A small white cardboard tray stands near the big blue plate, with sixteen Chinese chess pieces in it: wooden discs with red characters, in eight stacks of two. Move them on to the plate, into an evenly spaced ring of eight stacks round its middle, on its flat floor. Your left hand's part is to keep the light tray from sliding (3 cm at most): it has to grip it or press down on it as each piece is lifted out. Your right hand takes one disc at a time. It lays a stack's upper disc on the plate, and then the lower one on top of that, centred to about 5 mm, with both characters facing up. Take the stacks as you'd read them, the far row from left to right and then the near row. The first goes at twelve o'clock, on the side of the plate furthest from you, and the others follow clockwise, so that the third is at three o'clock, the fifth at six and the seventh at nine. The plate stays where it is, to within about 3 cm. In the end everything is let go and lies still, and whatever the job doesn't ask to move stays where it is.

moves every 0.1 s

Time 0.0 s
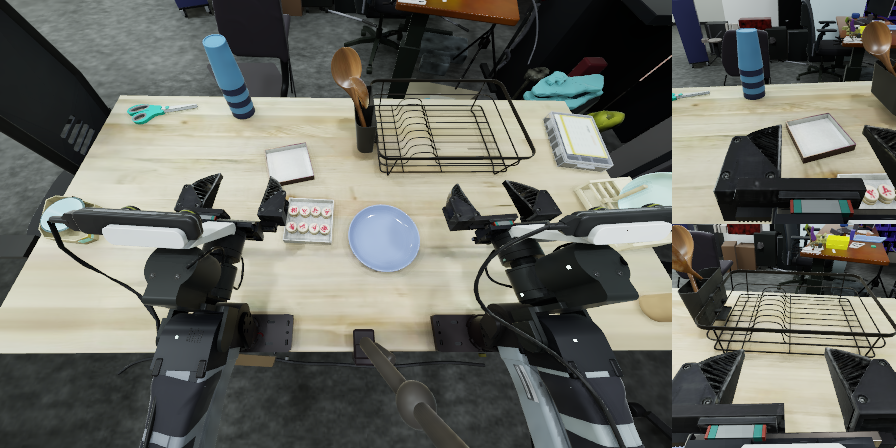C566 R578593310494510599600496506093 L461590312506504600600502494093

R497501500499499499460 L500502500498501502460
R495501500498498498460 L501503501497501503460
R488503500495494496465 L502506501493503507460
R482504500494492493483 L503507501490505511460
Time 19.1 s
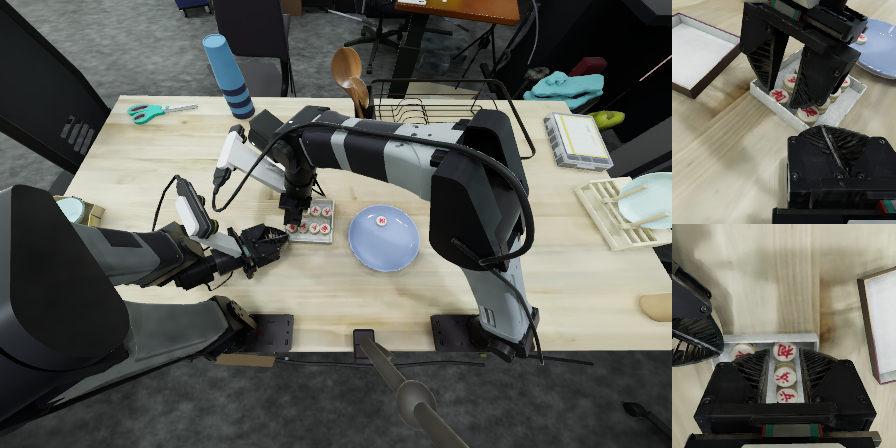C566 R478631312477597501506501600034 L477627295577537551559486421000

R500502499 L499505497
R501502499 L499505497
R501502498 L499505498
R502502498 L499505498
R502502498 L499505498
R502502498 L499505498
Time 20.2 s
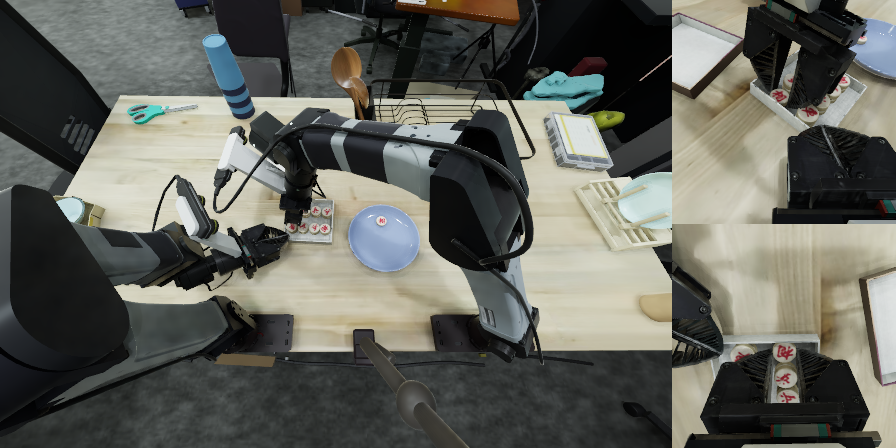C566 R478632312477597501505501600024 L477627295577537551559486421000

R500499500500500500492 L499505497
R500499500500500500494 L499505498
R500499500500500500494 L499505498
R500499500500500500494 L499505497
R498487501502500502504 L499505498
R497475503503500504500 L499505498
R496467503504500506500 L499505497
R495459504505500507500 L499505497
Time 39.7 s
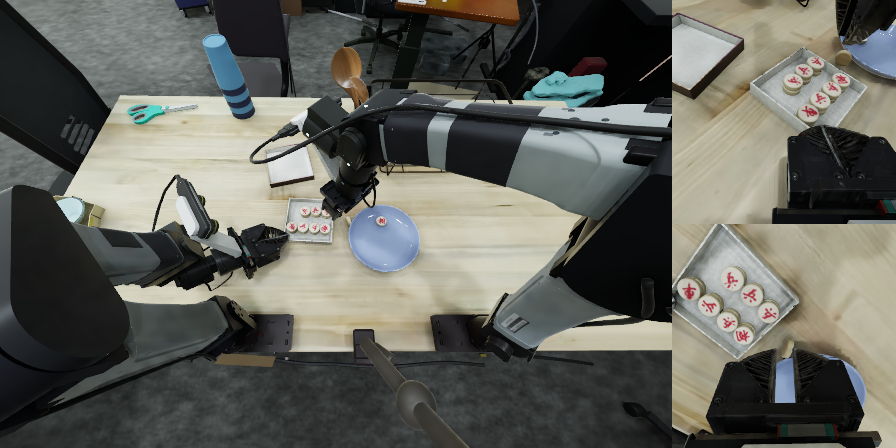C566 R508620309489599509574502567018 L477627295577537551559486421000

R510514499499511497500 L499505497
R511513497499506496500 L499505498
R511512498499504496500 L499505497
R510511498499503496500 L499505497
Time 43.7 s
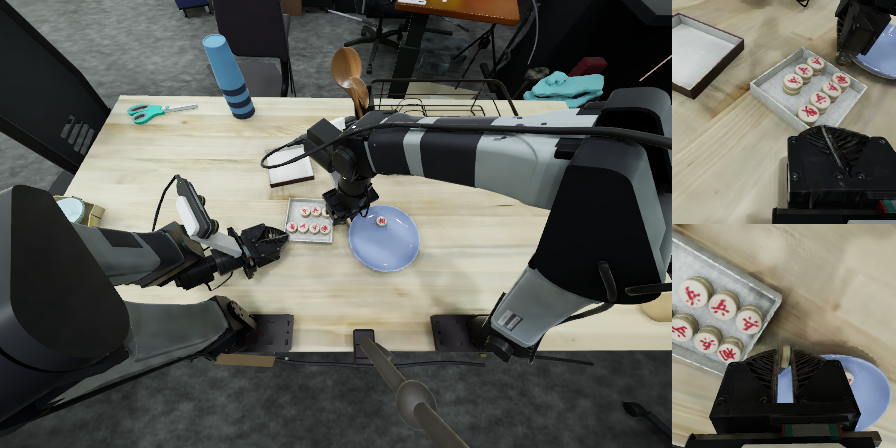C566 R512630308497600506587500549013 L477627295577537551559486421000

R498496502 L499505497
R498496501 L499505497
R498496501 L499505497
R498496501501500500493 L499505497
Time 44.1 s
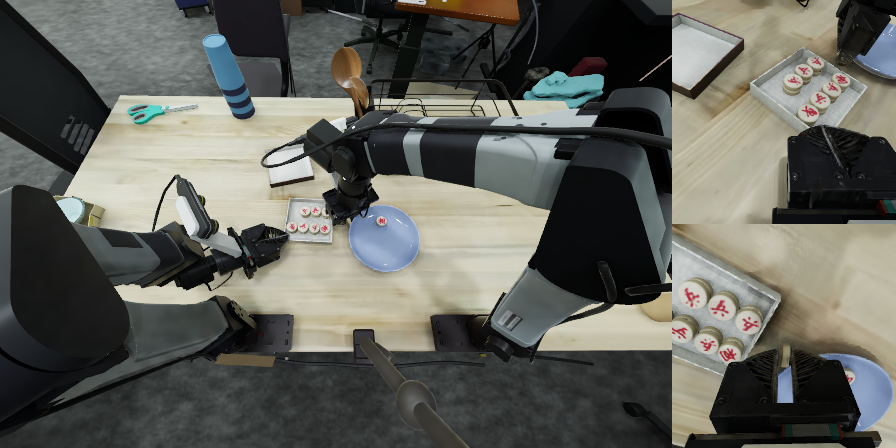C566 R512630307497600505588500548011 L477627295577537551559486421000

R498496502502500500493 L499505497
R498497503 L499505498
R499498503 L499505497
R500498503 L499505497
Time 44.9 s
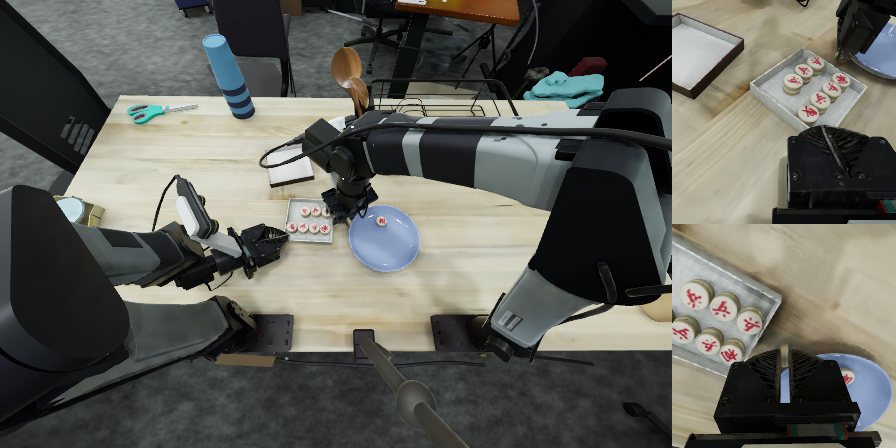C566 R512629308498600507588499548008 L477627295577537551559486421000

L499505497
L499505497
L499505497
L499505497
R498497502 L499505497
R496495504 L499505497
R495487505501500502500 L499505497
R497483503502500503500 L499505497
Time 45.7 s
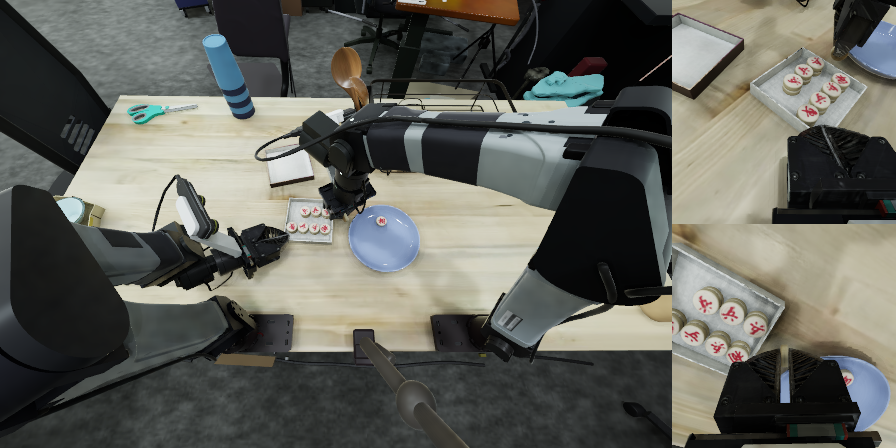C566 R510627310496600509588500548008 L477627295577537551559486421000

R503483508506499497500 L499505497
R508481515509498491500 L499505497
R513487528515497480500 L499505497
R519500537517496470500 L499505497
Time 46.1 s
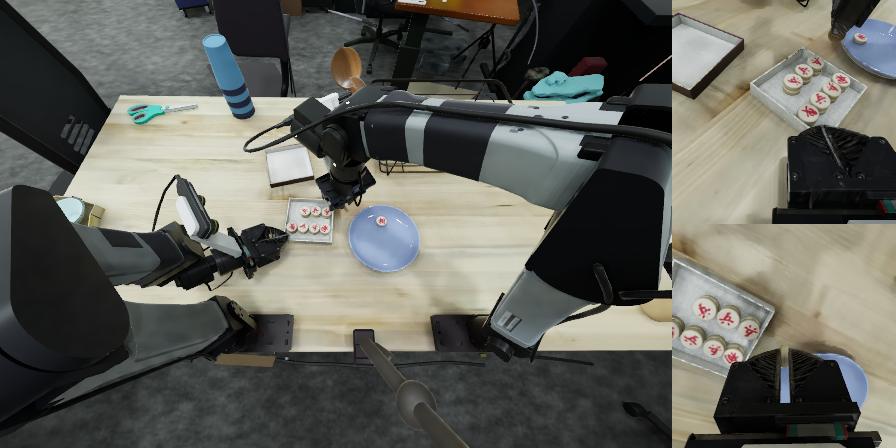C566 R510621314501599516587491548008 L477627295577537551559486421000

R523515535516497466500 L499505497
R526520531514498467500 L499505497
R520511522510498478500 L499505497
R513503515507499487500 L499505498
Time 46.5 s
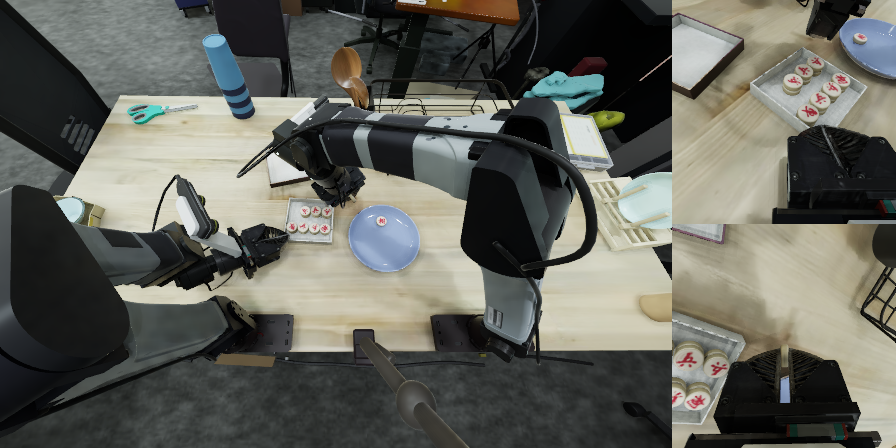C566 R515626323530591530578459547008 L477627295577537551559486421000

R508500508504499493500 L499505498
R506502504502499495500 L499505497
R506505500500499495500 L499505497
R507505498499499496500 L499505497
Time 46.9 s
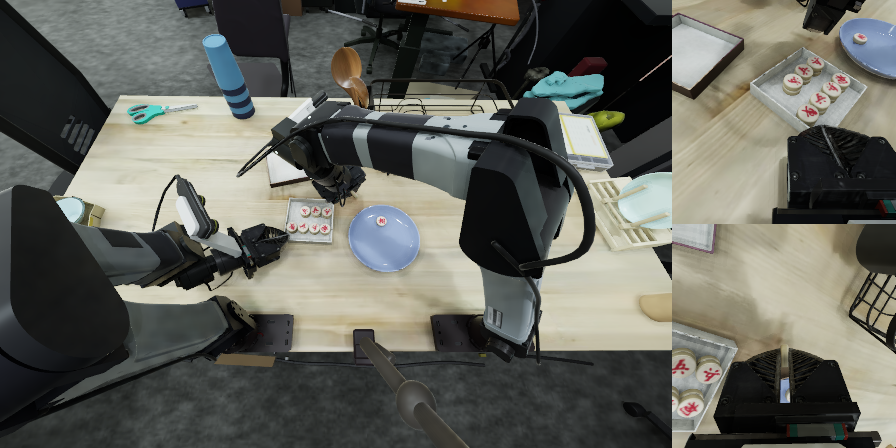C566 R515624325532589534577455546008 L477627295577537551559486421000

R506506498499499496500 L499505497
R506506497498499496500 L499505497
R506506497498499496500 L499505497
R504506498499499497500 L499505497
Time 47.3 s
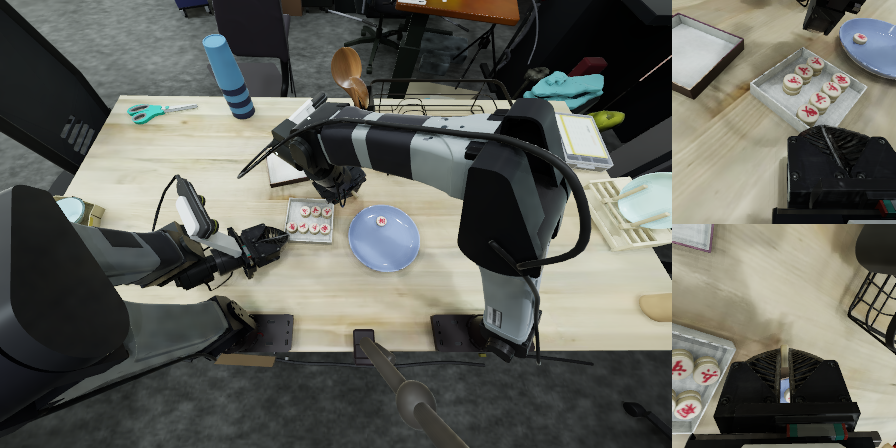C566 R516625325533588534576454546008 L477627295577537551559486421000

R503504498 L499505497
R503503498 L499505497
R503503497 L499505498
R502503497 L499505497
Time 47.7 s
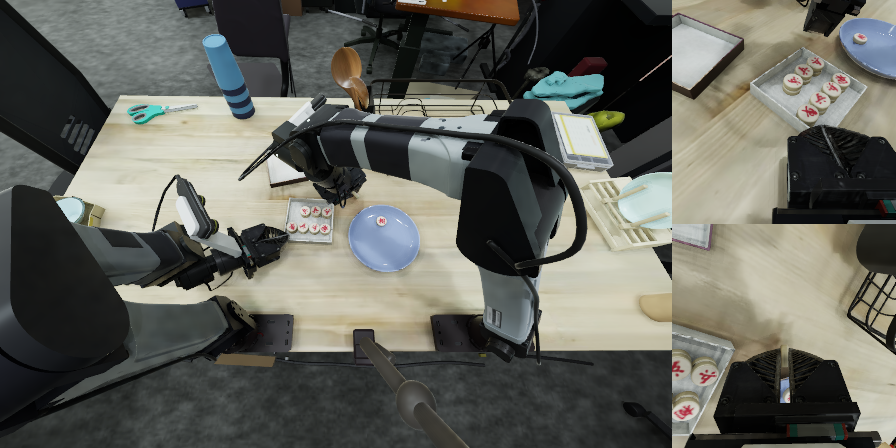C566 R517625325534588534575453546008 L477627295577537551559486421000

R502502498 L499505497
L499505497
L499505497
L499505497
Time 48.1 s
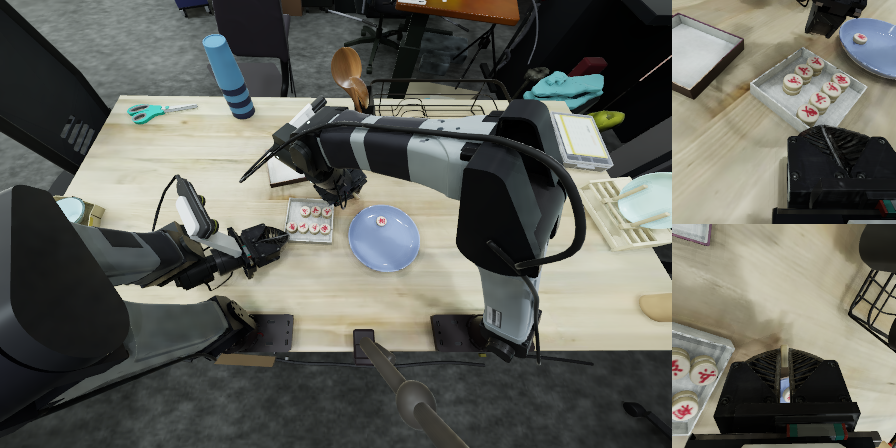C566 R517626324535588533575453547008 L477627295577537551559486421000

L499505497
R499502500 L499505497
R499504499499501500500 L499505497
R499507499 L499505497
R498510499499501499500 L499505497
R498508500 L499505497
R497506500 L499505498
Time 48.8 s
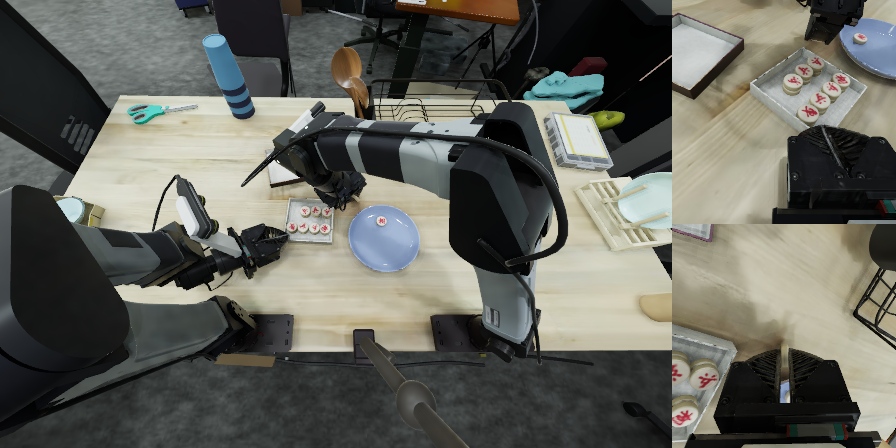C566 R517629324536588532574452548008 L477627295577537551559486421000

R497502501 L499505498
R497501501 L499505497
R497500501 L499505497
R497500501 L499505497
R497500501 L499505497
R497500501 L499505497
R497500502 L499505497
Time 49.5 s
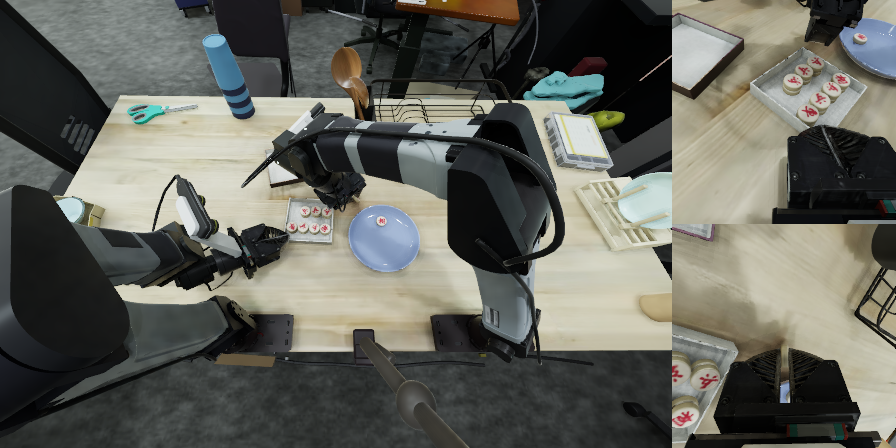C566 R517629324537588532574452548008 L477627295577537551559486421000

R498500502 L499505497
R498500502 L499505497
R498499502 L499505497
R498499502 L499505497
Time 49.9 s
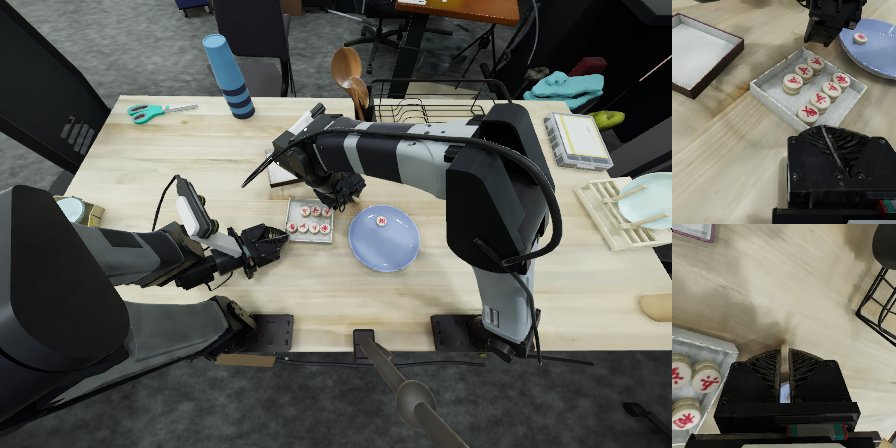C566 R517629324536588532574452547008 L477627295577537551559486421000

R498499501 L499505498
R498499501 L499505497
R498499501 L499505497
R498499501 L499505497
R498499501 L499505497
R499499501 L499505498
R499499501 L499505497
L499505497
L499505497
R499499500500499500506 L499505497
R499499500499499500506 L499505497
L499505497
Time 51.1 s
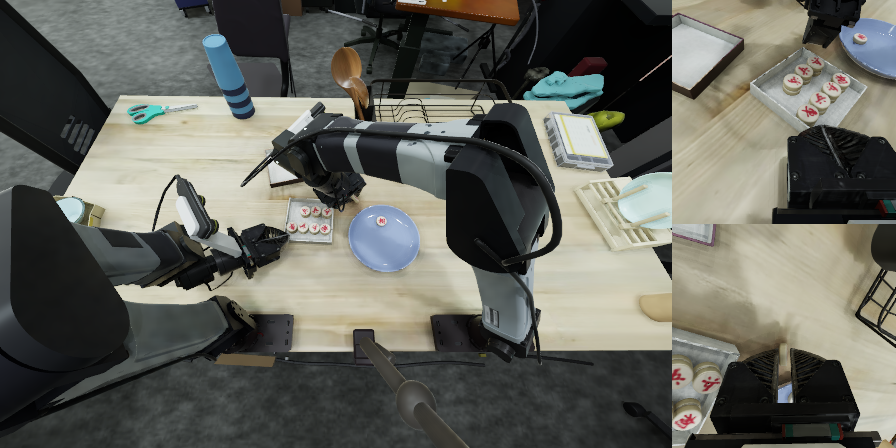C566 R516629324536588532575452546013 L477627295577537551559486421000

L499505497
R502501499 L499505497
R502501498 L499505498
R501498497 L499505497
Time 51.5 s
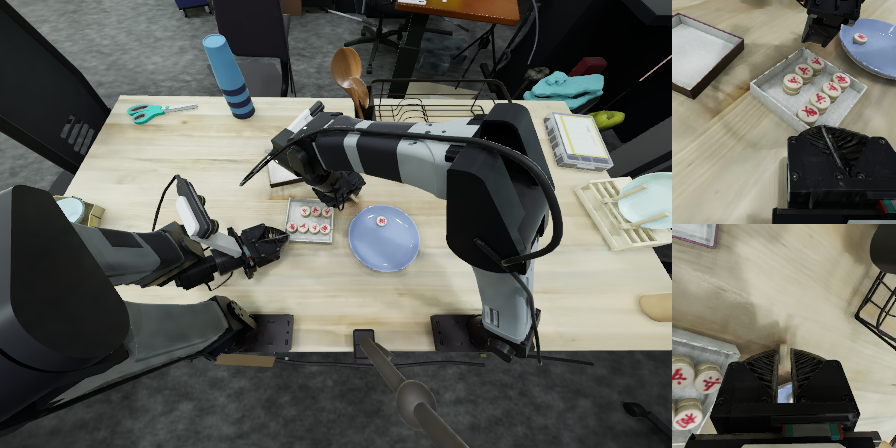C566 R516629324536588532574452547013 L477627295577537551559486421000

R499495496 L499505497
R496491496 L499505497
R493487495 L499505497
R492486494 L499505497
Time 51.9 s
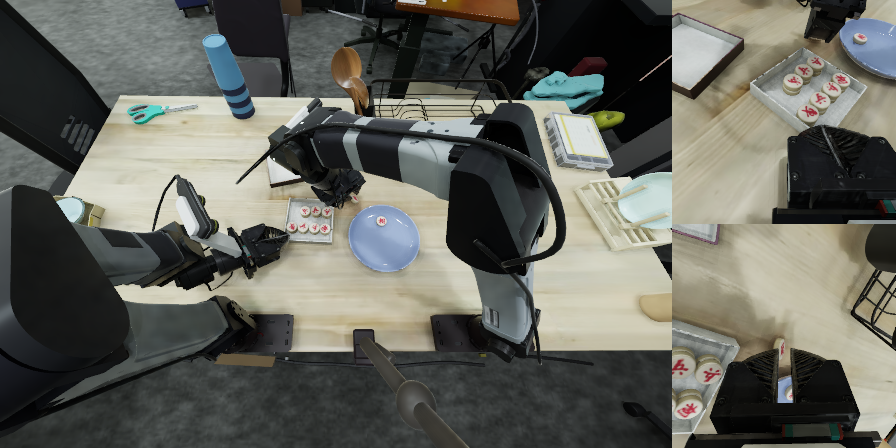C566 R516626323536588532573452548013 L477627295577537551559486421000

R492486493 L499505497
R494486495499497505522 L499505497
R496487497497492509522 L499505497
R501489496491479516511 L499505497
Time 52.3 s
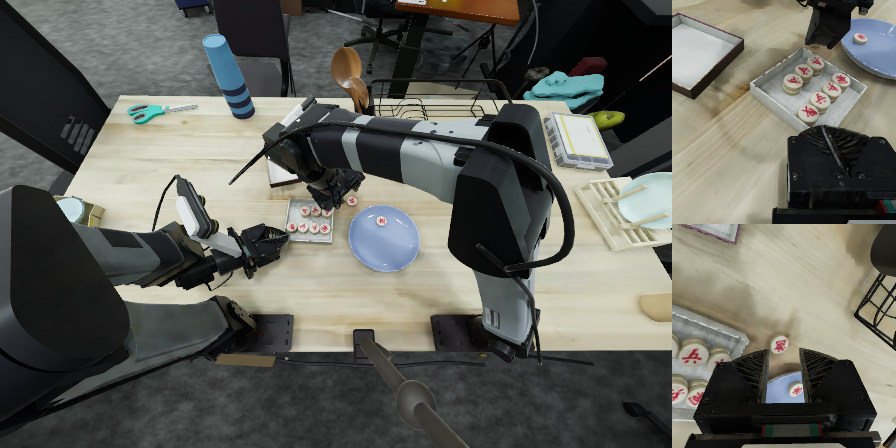C566 R513625322530590532573457553034 L477627295577537551559486421000

R506488493486468522500 L499505497
R512489493482459525500 L499505497
R511495490480454526500 L499505497
R505503485481456522500 L499505498
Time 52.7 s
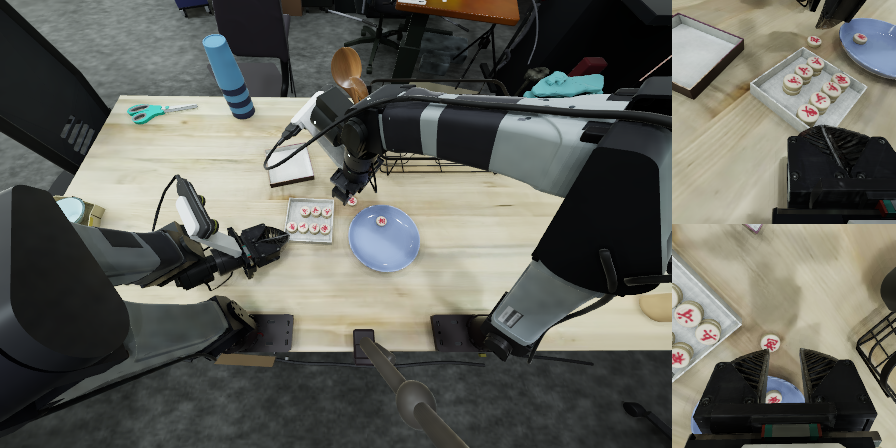C566 R517623325498597523559483579034 L477627295577537551559486421000

R499507481484461520500 L499505497
R493504482490472515500 L499505497
R493500485494482511500 L499505497
R494496489497490507500 L499505497
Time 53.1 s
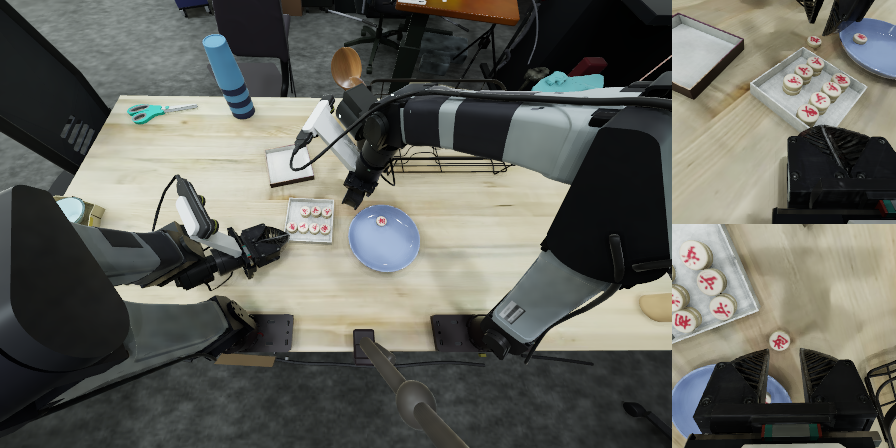C566 R516626322482598509537498593034 L477627295577537551559486421000

R498496492498495506500 L499505497
R500496494499498504500 L499505497
R502497495499499504500 L499505497
R503496495499500503500 L499505497
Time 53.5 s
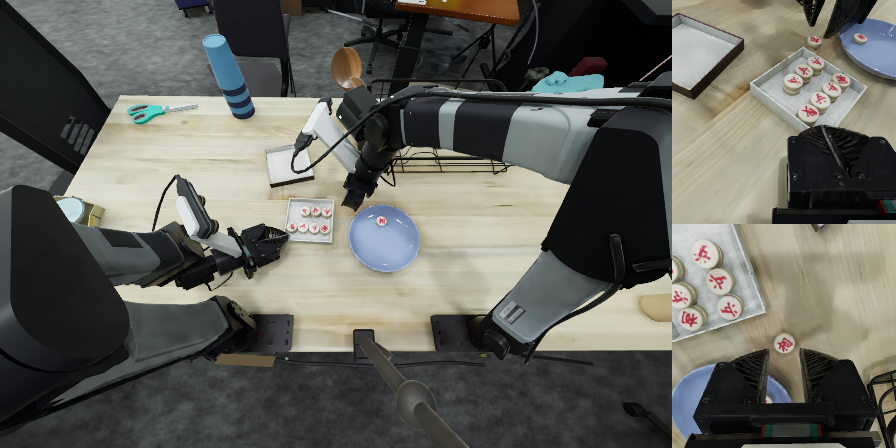C566 R515626321480598507534500594034 L477627295577537551559486421000

R502495496 L499505497
R500493499 L499505497
R500494499 L499505497
R500498500 L499505497
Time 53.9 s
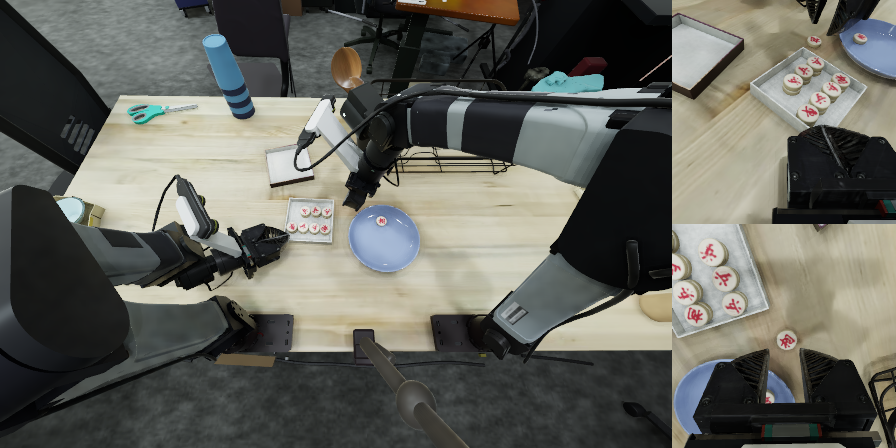C566 R516624320478597507534501594034 L477627295577537551559486421000

L499505497
L499505497
L499505497
L499505497
L499505497
L499505497
L499505497
L499505497
L499505497
L499505498
L499505497
R499503502 L499505497
R498505503 L499505497
R498511504 L499505497
R498516503 L499505497
R501522500 L499505498
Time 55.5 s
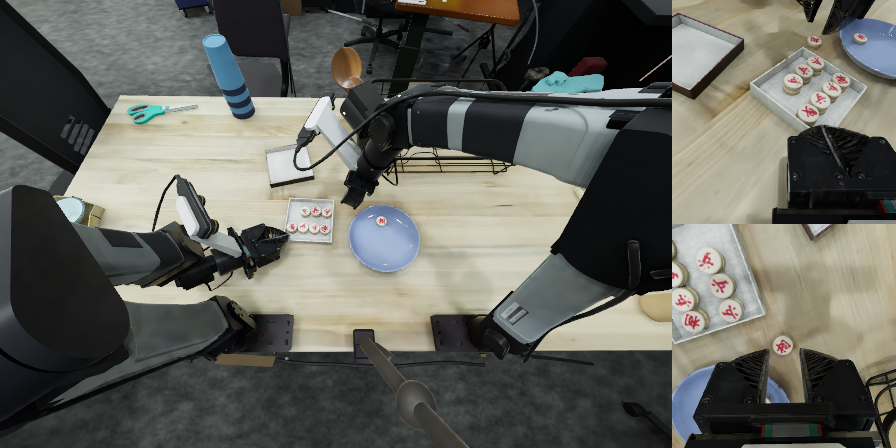C566 R515624322476597510534499594034 L477627295577537551559486421000

R503526497497500498500 L499505497
R503523496497500498500 L499505497
R502518497497500498500 L499505497
R502513498497500498500 L499505497
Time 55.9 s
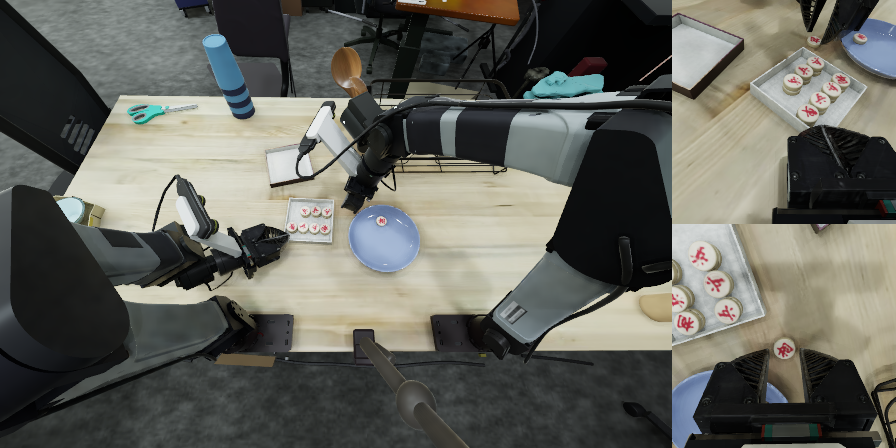C566 R515629321477597509534500594034 L477627295577537551559486421000

R501511499 L499505497
R501510499 L499505497
R501509499 L499505497
R501509500 L499505497
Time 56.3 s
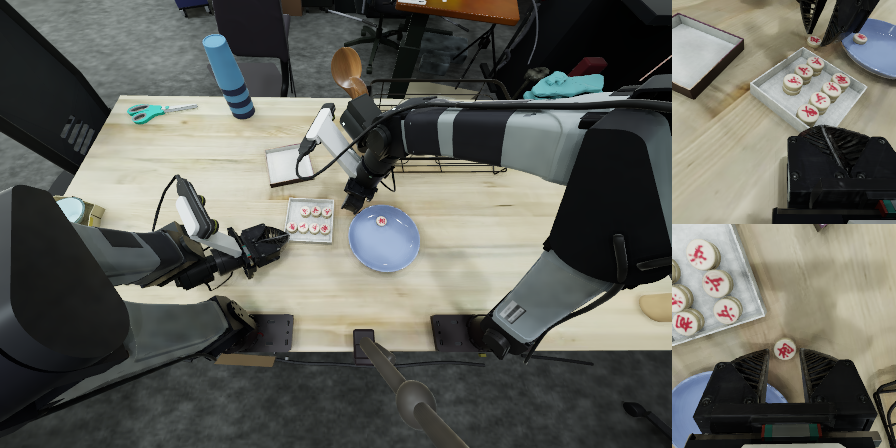C566 R515630321477597508534500594034 L477627295577537551559486421000

R501507500 L499505497
R500503500 L499505497
L499505497
R499499501 L499505497
R499499501 L499505497
L499505497
L499505497
L499505497
L499505497
L499505497
L499505497
L499505497
L499505497
L499505497
L499505497
L499505497
L499505497
L499505497
L499505497
L499505497
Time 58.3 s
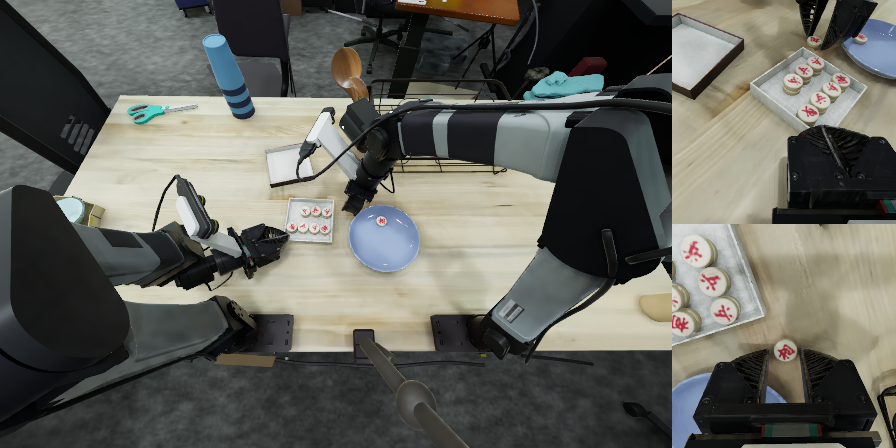C566 R516632320478597507534501594034 L477627295577537551559486421000

R499499501501500500482 L499505497
R499499501501500500482 L499505497
R499499501501500500491 L499505497
R500499500500500500494 L499505497
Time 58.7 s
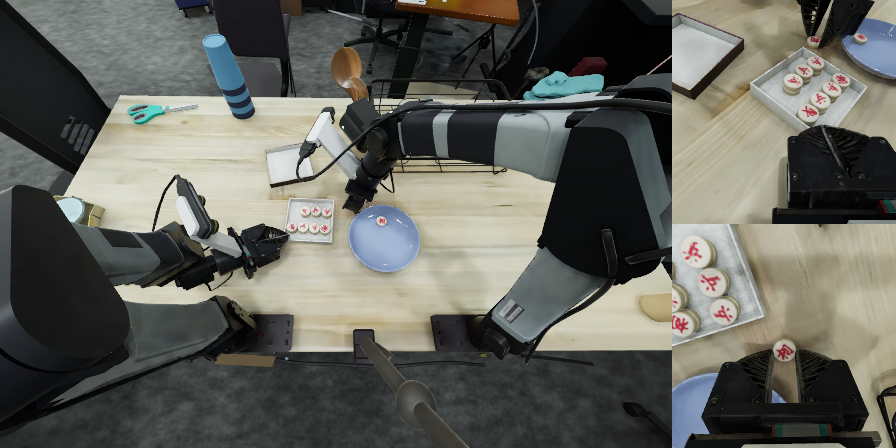C566 R516632321478597507534501594024 L477627295577537551559486421000

R500499500500500500494 L499505497
R500499500500500500494 L499505497
R498489502503500502504 L499505497
R497478504505500504500 L499505497
R497470505507500505500 L499505497
R496462505508500506500 L499505497
R506462497507497505500 L499505497
R516467487505494504500 L499505497
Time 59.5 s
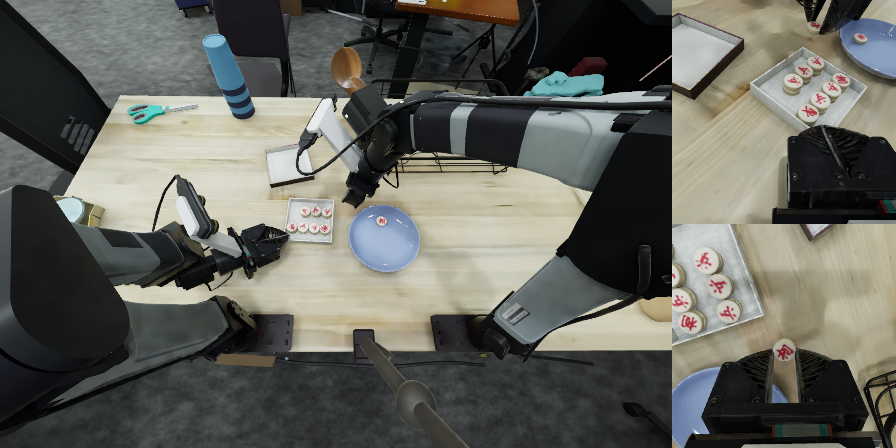C566 R515624322474596513534497594024 L477627295577537551559486421000

R534480469500488500500 L499505497
R548494454496484497500 L499505498
R547507452494483495500 L499505497
R540513458495483496500 L499505497
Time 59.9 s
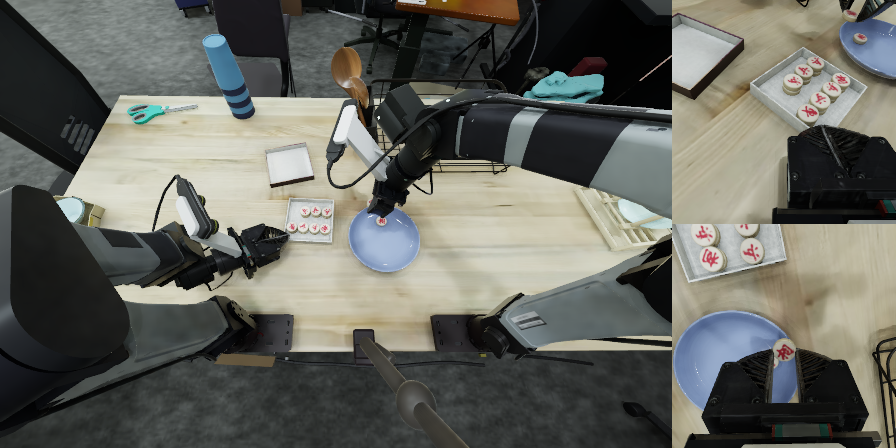C566 R528621312475597507522499597024 L477627295577537551559486421000

R524512471497487498500 L499505497
R514509480498492499500 L499505497
R506504487498495500500 L499505497
R504502489 L499505497
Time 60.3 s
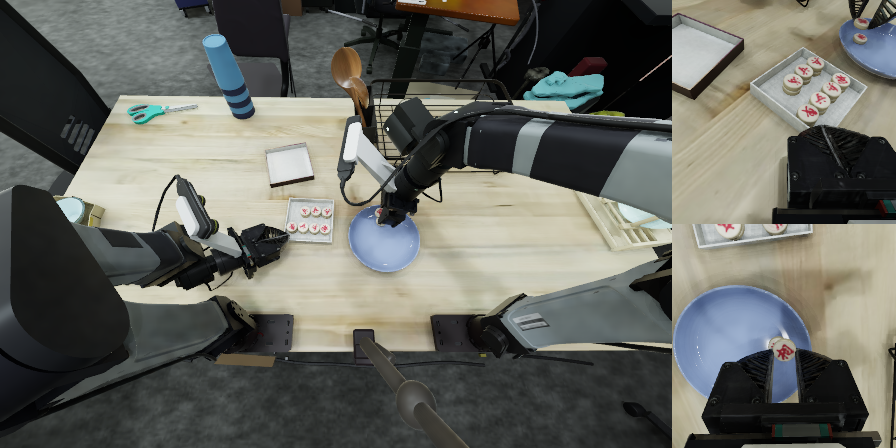C566 R532623308477597503515500599024 L477627295577537551559486421000

R504501490 L499505497
R504501491 L499505497
R504501491 L499505497
R504501491 L499505497
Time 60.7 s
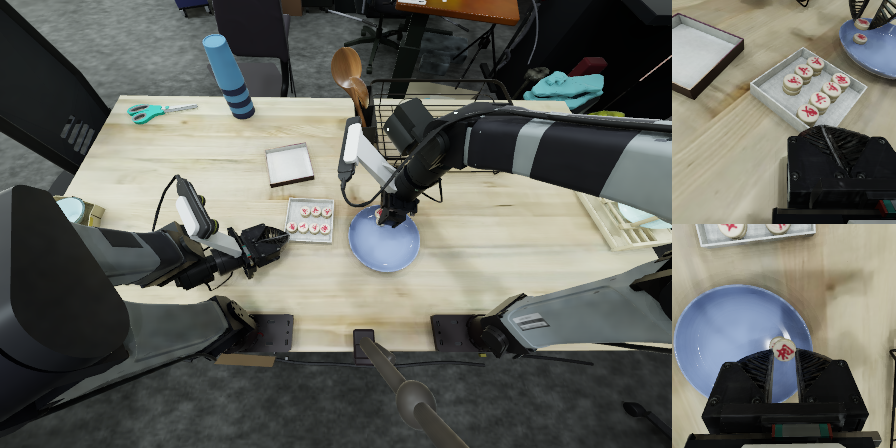C566 R532624307477597502514501599024 L477627295577537551559486421000

R504500492 L499505497
R503499495 L499505497
R502499497 L499505497
R501501497 L499505497
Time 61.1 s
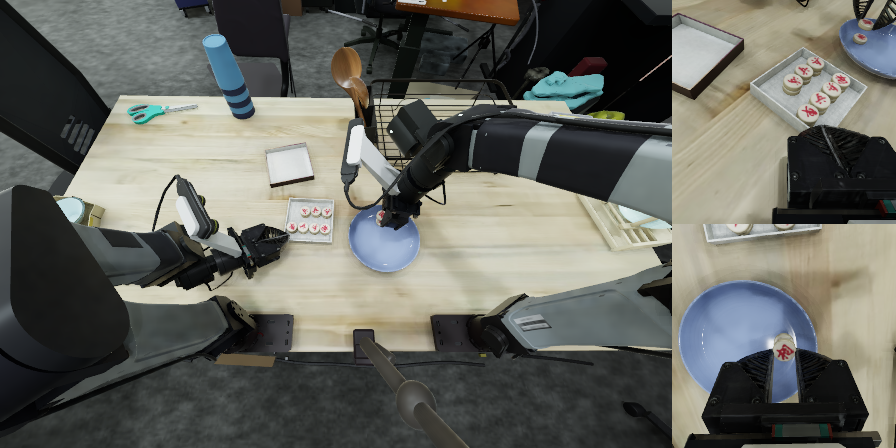C566 R533623306476597502513501599024 L477627295577537551559486421000

L499505497
L499505498
L499505497
L499505497
R501501502 L499505497
R502502505 L499505497
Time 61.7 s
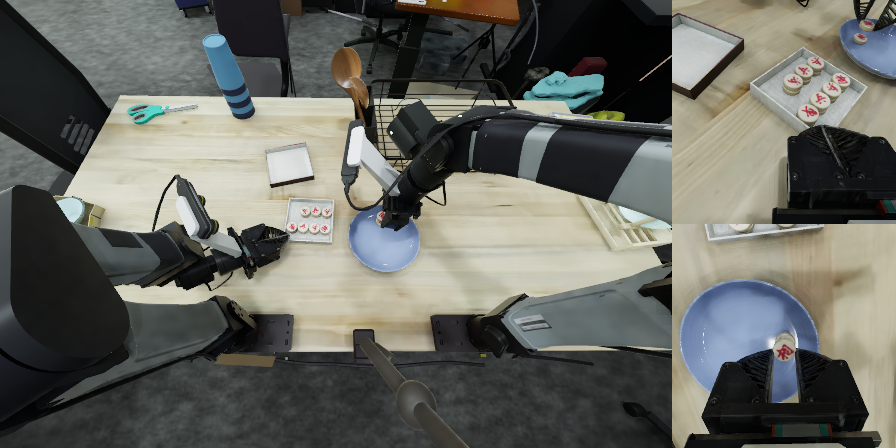C566 R533624306476597502513502599023 L477627295577537551559486421000

R502505505 L499505497
R501508504 L499505497
R499511503 L499505498
R500513502 L499505497
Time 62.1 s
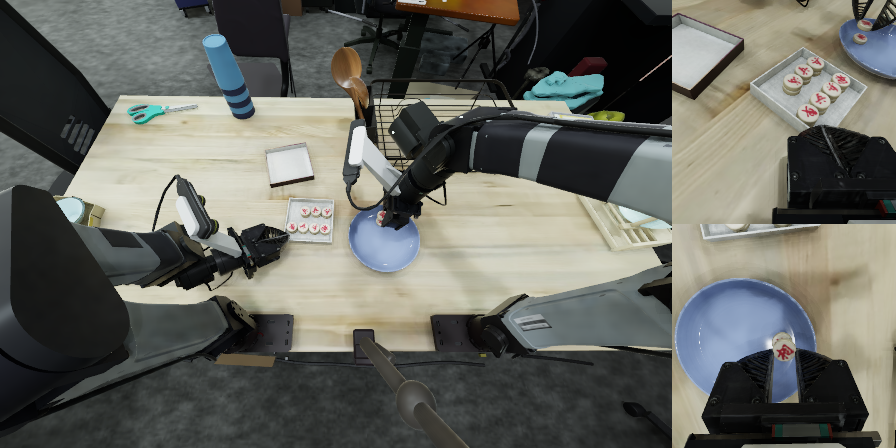C566 R534624306476597503513501599023 L477627295577537551559486421000

R500512501 L499505497
R500511500 L499505497
R500510501 L499505497
R500509501 L499505498
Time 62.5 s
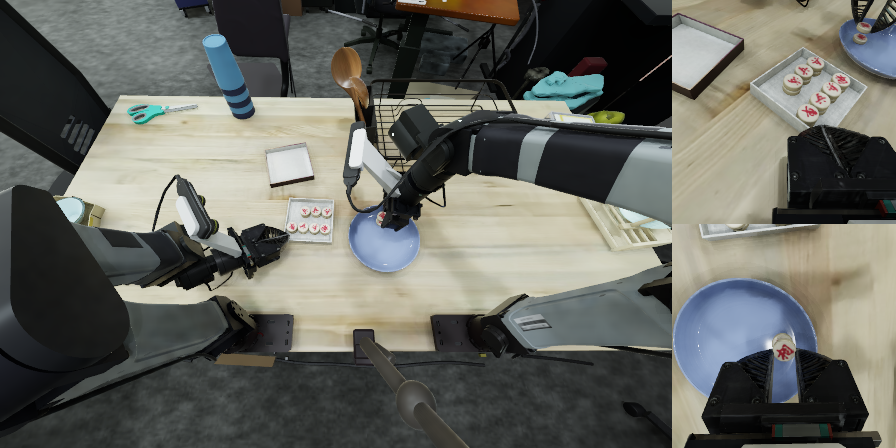C566 R534625306476597503513501599023 L477627295577537551559486421000

R500509501 L499505497
R500508501 L499505497
R500508501 L499505497
R500507501 L499505497
R500505501 L499505497
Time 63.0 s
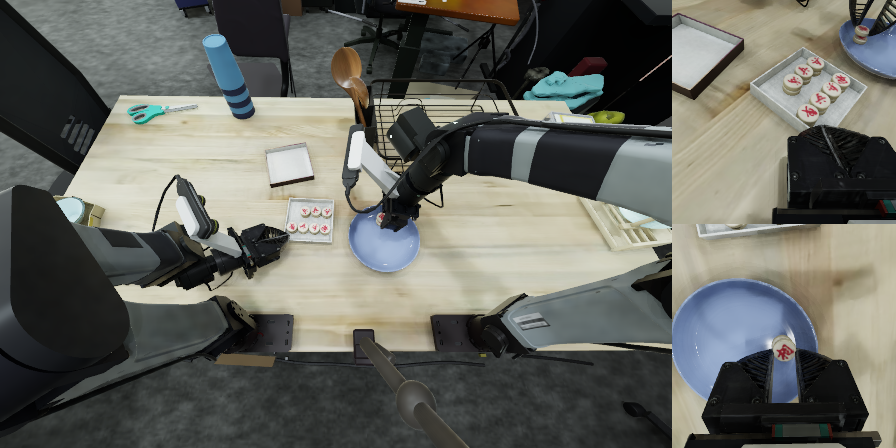C566 R534627306476597502513502599023 L477627295577537551559486421000

R500502501 L499505497
L499505497
L499505497
R500500501501500500514 L499505497
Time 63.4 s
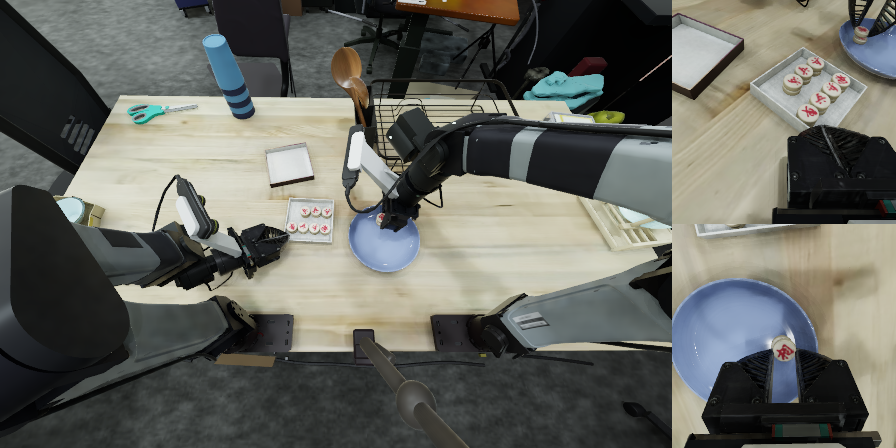C566 R534627306476597502513502599026 L477627295577537551559486421000

R500500500501500500514 L499505497
R500500499500500500509 L499505498
L499505497
L499505497
L499505497
R500491500502500501500 L499505497
R499483501505500502500 L499505497
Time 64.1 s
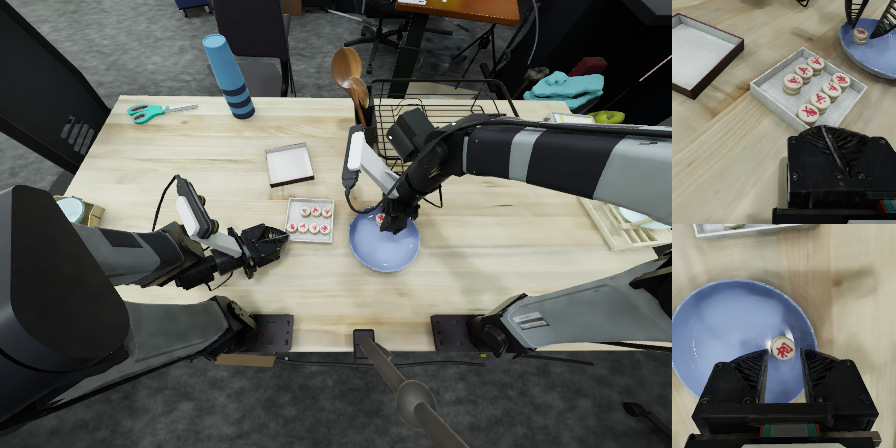C566 R534628307476597502513501599036 L477627295577537551559486421000

R497475502505500502500 L499505497
R494468502505500502500 L499505497
R474471506504499502500 L499505497
R453471514505499503500 L499505497
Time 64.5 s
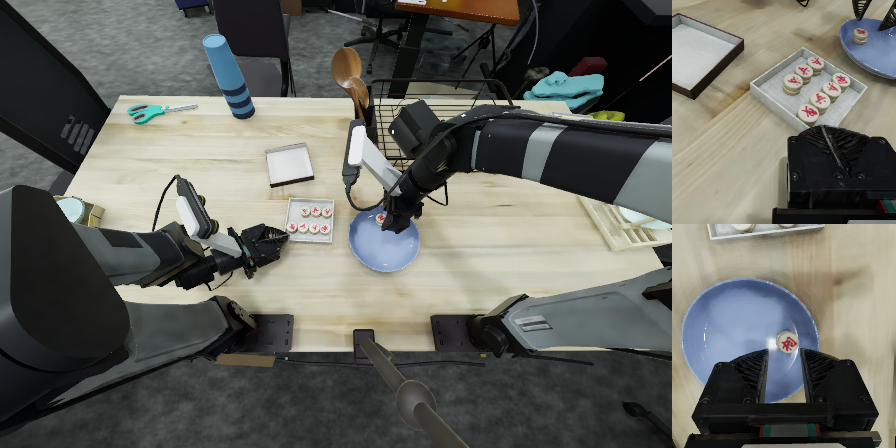C566 R533623305476597502513501599036 L477627295577537551559486421000

R427479517504498502500 L499505497
R416494514501499500500 L499505497
R412505514500500498500 L499505497
R415508513500501498500 L499505497
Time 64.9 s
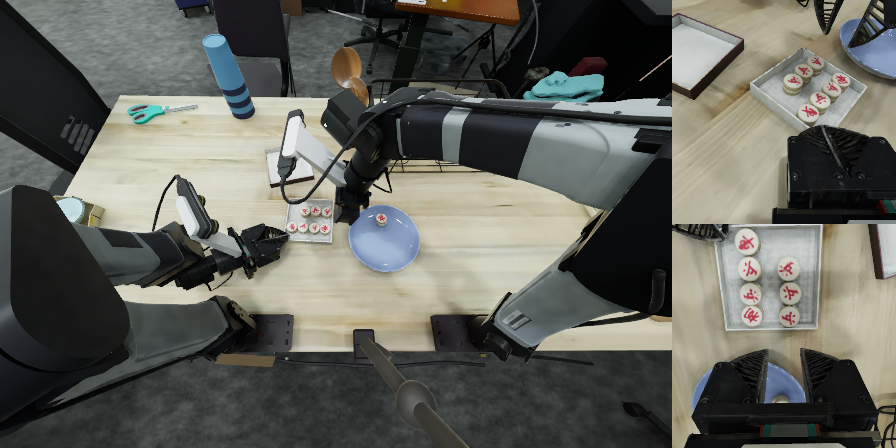C566 R503621309474597501505501600036 L477627295577537551559486421000

R430507514 L499505497
R446507512502502499500 L499505497
R469504509502503499500 L499505497
R483502508503503500500 L499505497
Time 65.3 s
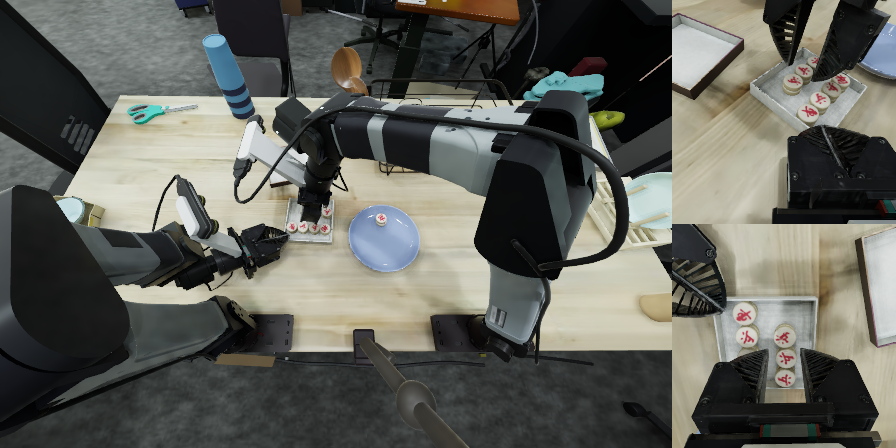C566 R488626311475597499504502600036 L477627295577537551559486421000

R492498505503502500500 L499505497
R492496505504502500500 L499505497
R493496505504501500500 L499505497
R493495505503501500500 L499505497
